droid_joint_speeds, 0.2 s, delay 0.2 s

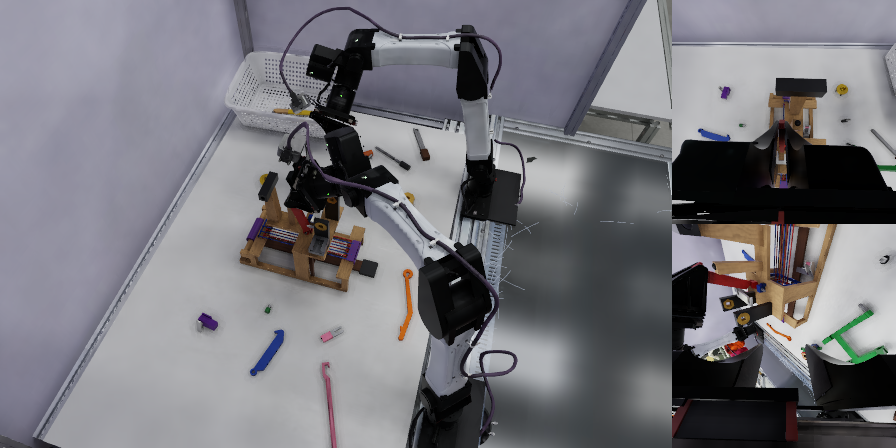R joints 4 106 99 -70 -45 7, 349 -154 207, 12 72 -68, 10 -69 -71, 60. L joints -46 101 91 -26 -40 -24, 404 34 242, 89 1 -45, 0 -100 -1, 8. Camera 126 621 1074, 16 -55 -82, -96 -28 -1

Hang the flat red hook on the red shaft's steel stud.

[0.00, 0.00, 0.00, 0.00, 0.00, 0.00, 0.28, -0.03, -0.08, -0.16, 0.19, -0.03, 0.06, 1.00]
